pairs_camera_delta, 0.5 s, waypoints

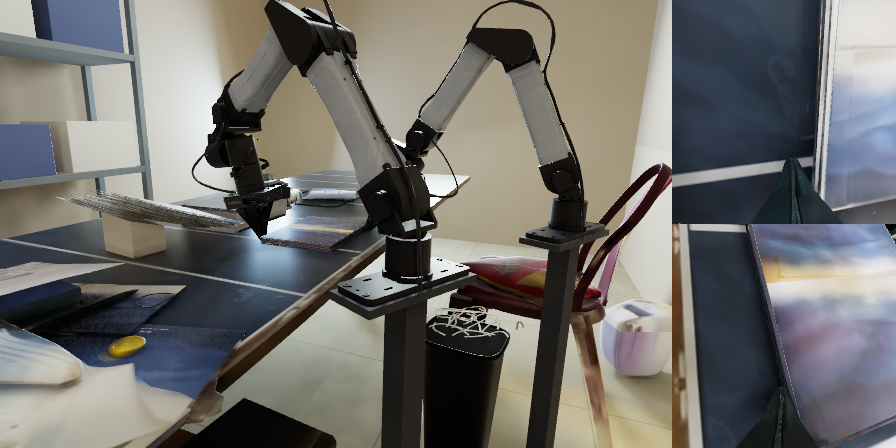R 75 2 943, -56 78 -28, -76 -35 54, 0. L -152 18 874, 19 95 24, 90 -6 -44, 0. Camera 230, 0 -97 -23

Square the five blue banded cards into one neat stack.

R: position x=-13 y=-4 z=+22 rotation rx=+3.3 ry=+1.0 rz=+0.7 | L: position x=+2 y=+0 z=-1 rotation rx=-0.1 ry=+0.1 rz=-0.5
